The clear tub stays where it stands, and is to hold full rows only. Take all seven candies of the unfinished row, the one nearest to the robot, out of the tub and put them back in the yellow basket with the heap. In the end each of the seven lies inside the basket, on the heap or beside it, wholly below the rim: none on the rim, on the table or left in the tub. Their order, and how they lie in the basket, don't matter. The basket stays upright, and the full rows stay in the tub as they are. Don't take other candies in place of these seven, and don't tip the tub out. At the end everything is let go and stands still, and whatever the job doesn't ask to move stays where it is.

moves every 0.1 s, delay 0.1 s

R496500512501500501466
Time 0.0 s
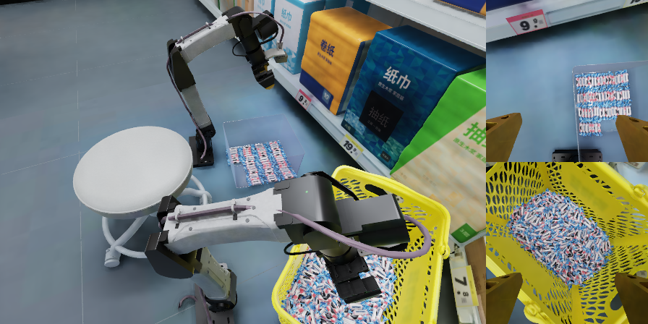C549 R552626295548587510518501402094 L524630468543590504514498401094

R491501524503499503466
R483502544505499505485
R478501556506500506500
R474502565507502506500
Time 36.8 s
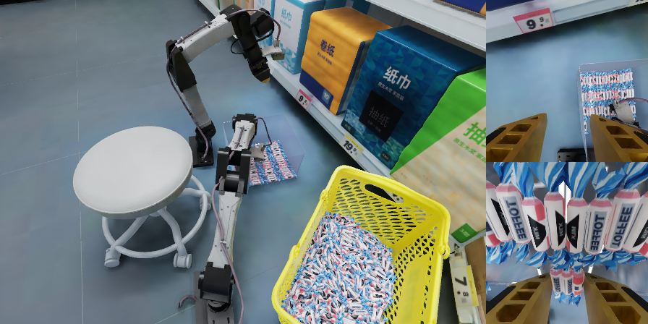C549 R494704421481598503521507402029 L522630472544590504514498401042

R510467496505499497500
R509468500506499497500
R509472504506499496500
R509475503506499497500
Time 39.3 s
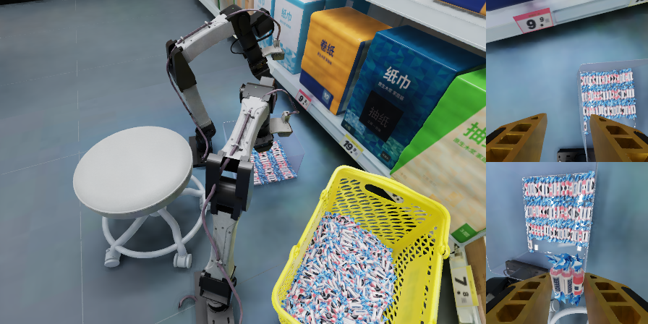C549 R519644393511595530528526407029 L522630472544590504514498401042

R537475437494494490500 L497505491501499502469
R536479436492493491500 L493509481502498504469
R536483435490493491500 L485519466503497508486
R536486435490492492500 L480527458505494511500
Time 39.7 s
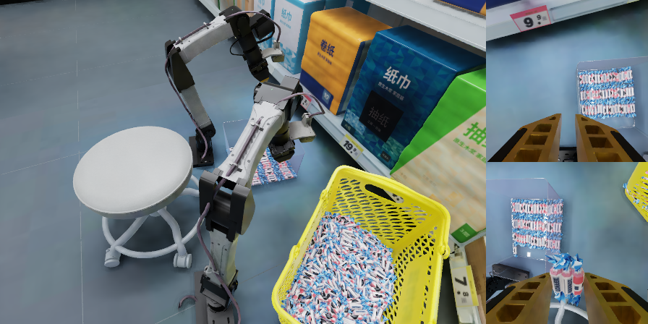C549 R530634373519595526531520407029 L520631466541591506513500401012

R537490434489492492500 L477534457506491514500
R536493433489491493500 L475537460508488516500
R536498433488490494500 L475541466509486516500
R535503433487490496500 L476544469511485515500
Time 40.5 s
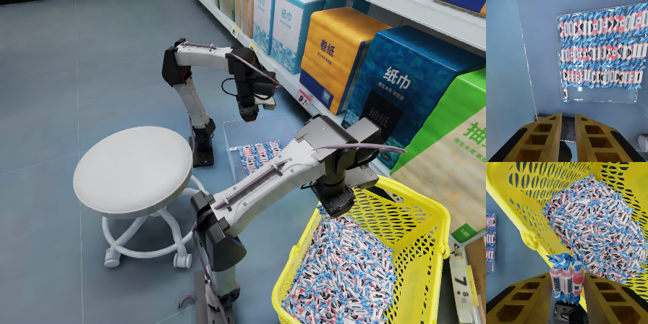C549 R556632324531595509536497407029 L504658439505597523518522404012

R524557455492487507500 L480563506513491516500
R519566462494488510500 L479562509512494516500
R513574474496489512500 L478559511511496515500
R509579481497491513500 L477556513511498514500
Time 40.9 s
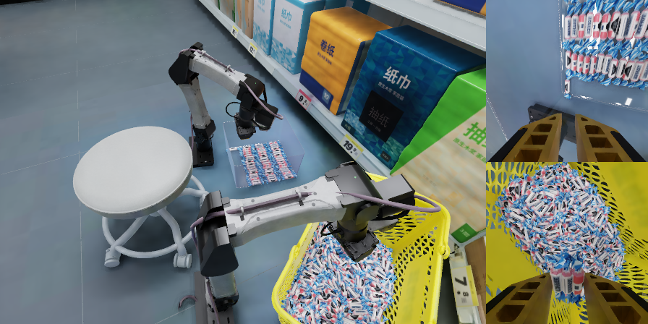C549 R564650307528596502542490410029 L498678440487594533521535409012

R504579491499492515500 L478550513510499513500
R501578495500494516500 L478544513509500512500
R499568500501496514500 L481536513508501510500
R498560502502497513500 L482531512507501508500
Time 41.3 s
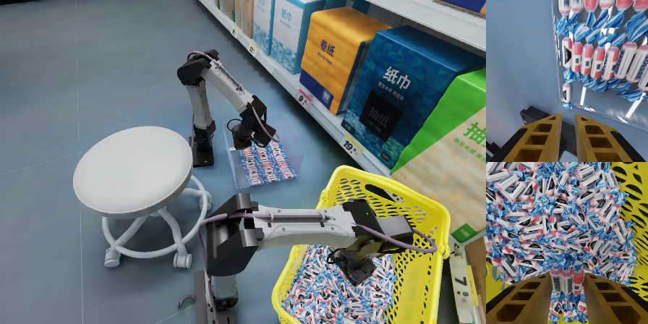C549 R566671302518598499548491413029 L493693443476589539517543412012

R496548504502498511500 L485524511506501507500
R496542504502499510500 L486519510505501506500
R495530505502500509514 L490512508504501505500
R496522505503500507514 L492508507504501504500
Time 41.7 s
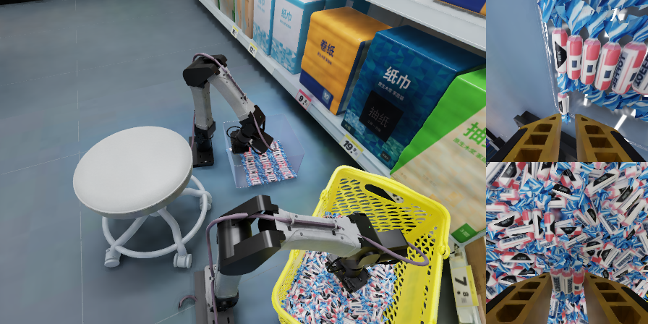C549 R566681302513599499549493413034 L490699444472587541516546413012

R496518505503500506509 L494506506503501503500
R496517505503500506500 L494505506503501502500
R496517505503500506500 L494505506503501502500
R496516505503500506500 L494505506503501502500
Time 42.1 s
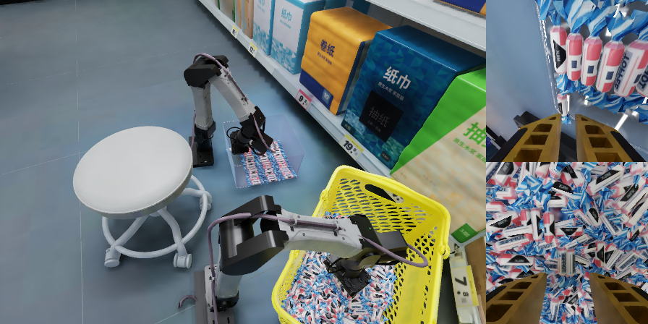C549 R566682302512599499549494413043 L490699445472587541515547413012

R496514504502500505500 L495503504502501502500
R498508503502500503500 L497502503
R499503502
hold
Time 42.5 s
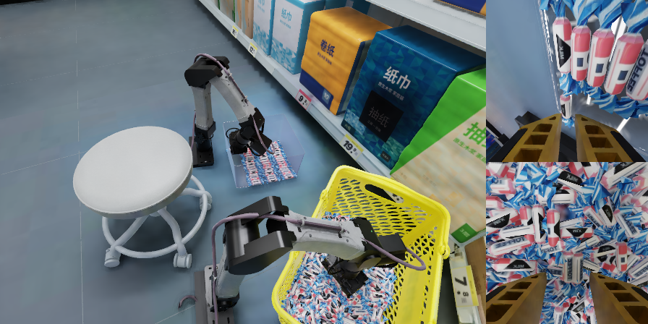C549 R565685303507600502550498413043 L489700446471585543514548414012

hold
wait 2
L499500501
L498501502
L498502502
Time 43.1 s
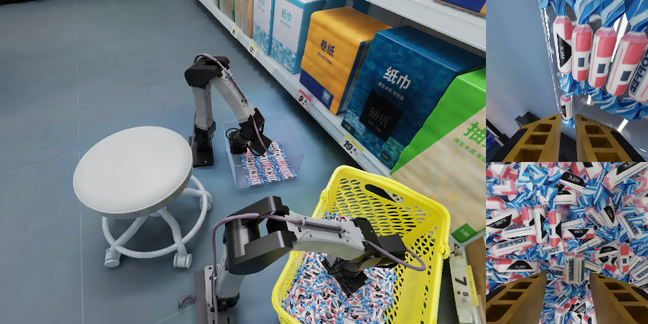C549 R565685303507600502549498413043 L488700446471585544514549414012

L498502503
L499503503
L499503504
L499503503
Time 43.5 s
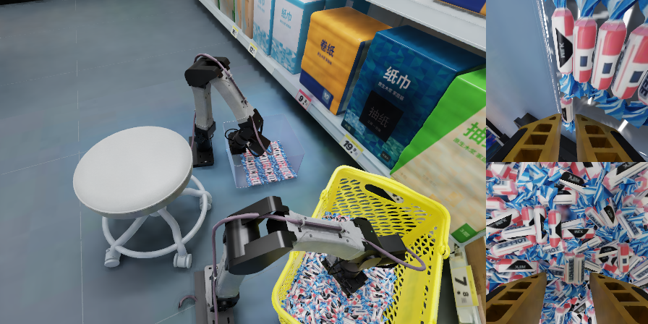C549 R565685303507600502549498413043 L488702447471585544514549414012

L499502502
L500502501
L501502501
L501503501
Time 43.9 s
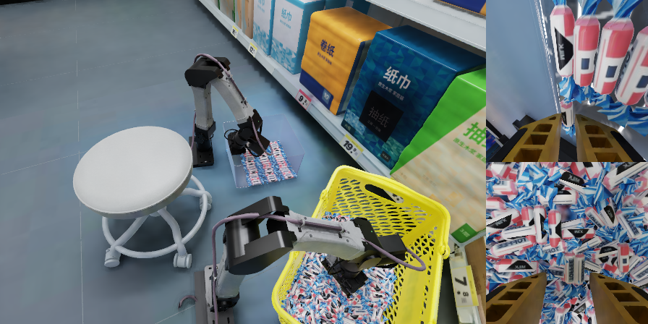C549 R565685303507600502549498413043 L487702447471585544513549414012

L500503500
L500502499
hold
L500501497
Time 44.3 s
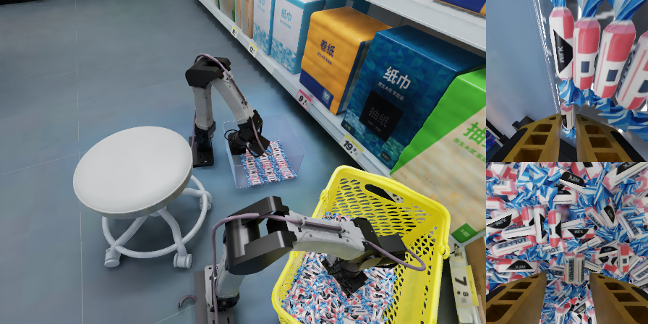C549 R565685303507600502549498413043 L487703448471585544513549414012

L500501496
L501502494
L502502493
L502502491498499500500
L502502489497499500500
L502502487496498500500
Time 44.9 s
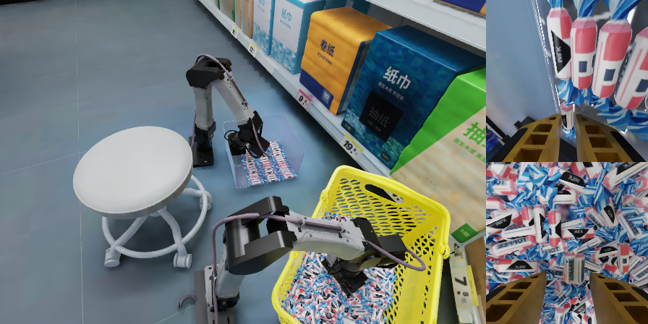C549 R565685303507600502549498413043 L487703448472584546511551415012

L503502486495497500500
L503502484494497499500
L504502482493497499500
L504502481492497499500
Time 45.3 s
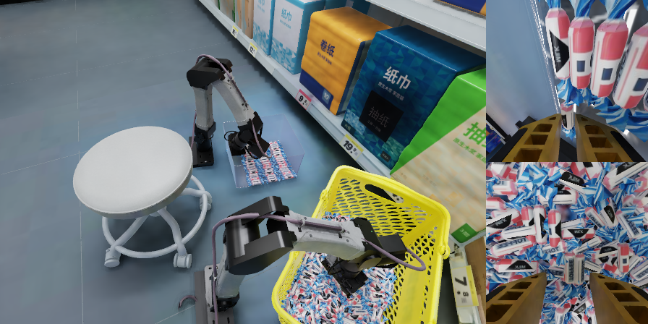C549 R565685303507600502549498413043 L487703447472584547510551415012

L504502480491496499500
L504502480491496499500
L504502480491496499500
L504502481492496499500
L504502481492496499500
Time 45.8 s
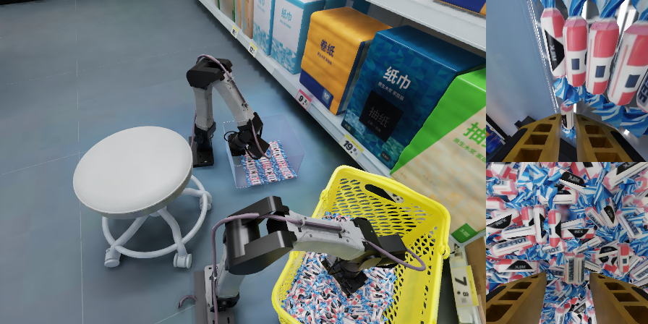C549 R565685303507600502549498413043 L488703447472584547510551415012

L504502482492496499500
L504501483492496500500
L504502483492496500500
L502501486494497500500
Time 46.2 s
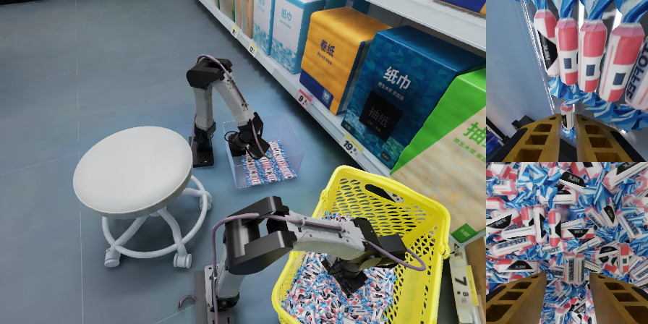C549 R565685303507600502549498413043 L488703444472586543512547413012

L500501491496498500500
L500501494497498500500
L500501496
L500501496
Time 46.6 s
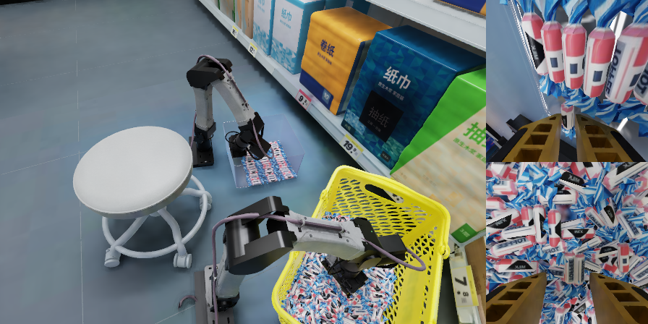C549 R565685303507600502549498413043 L489703443472586541513546412012

L499501496
L499501497
L500501497
L499501497
L499501497
L499501497
L499501497
L499501497
L499501497
L500501495497499500500
L500501493496499500500
L501501490494499500500
L501502488493499499500
L502502485491499499500
L502502482489498499500
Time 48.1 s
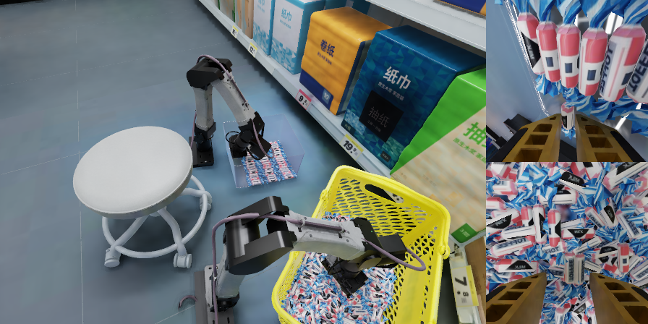C549 R565685303507600502549498413043 L489703442472587540514545412012

L503501479487498498500
L504501476486498498500
L504501474485499497500
L504501474484499497500
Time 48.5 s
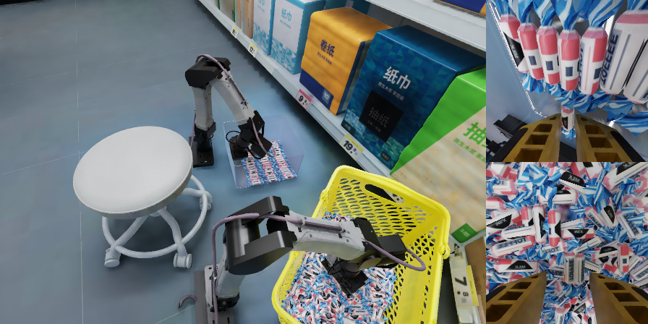C549 R565685303507600502549498413043 L490703438473591532517537408012

L503501474484499497500
L502500475485499498500
L500500483489500499500
L499500486491500499500
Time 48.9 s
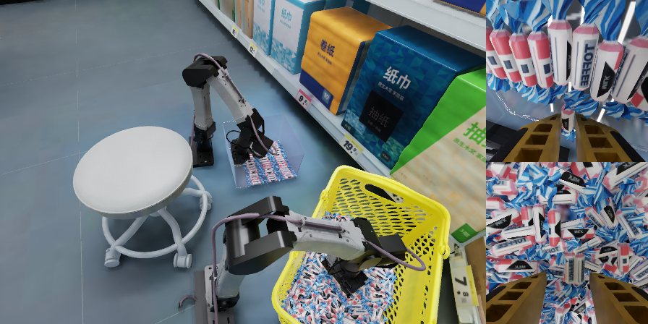C549 R565685303507600502549498413043 L492703430476596517520522405011

L499500488492501498500
L499499489493501498500
L498499492494501498500
L497499495495500499500
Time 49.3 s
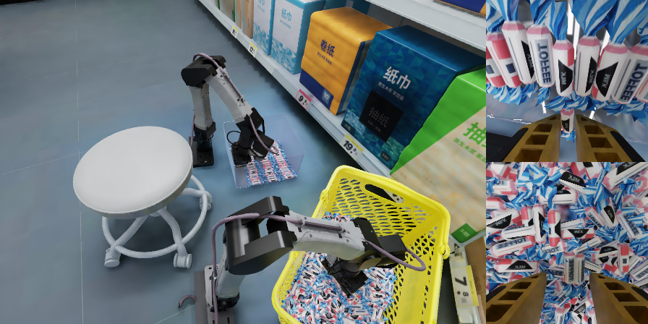C549 R565685303507600502549498413043 L493704425478597508521512403011

L497499497497500498500
L496499500498501498500
L496499502499501498500
L496500505
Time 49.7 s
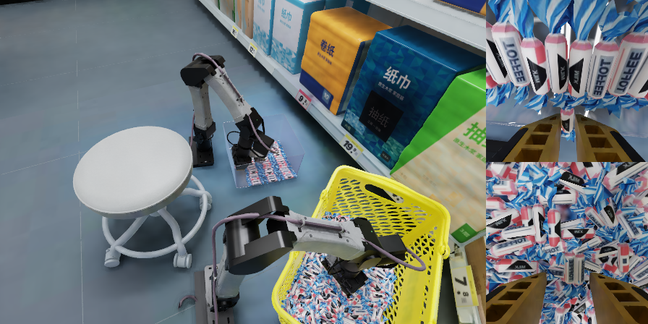C549 R565685303507600502549498413043 L494704422479598501522506403011

L496500507
L495500509
L495500509503501499500
L495500509503501499500
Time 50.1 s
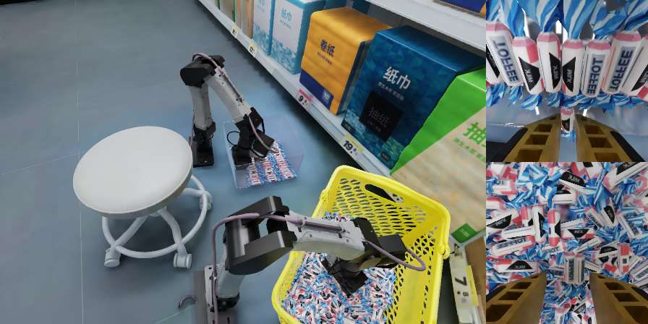C549 R565685303507600502549498413043 L494704421479598500522505403011

L496499509503501499500
L498499508503501499500
L499500507503501499500
L500500506
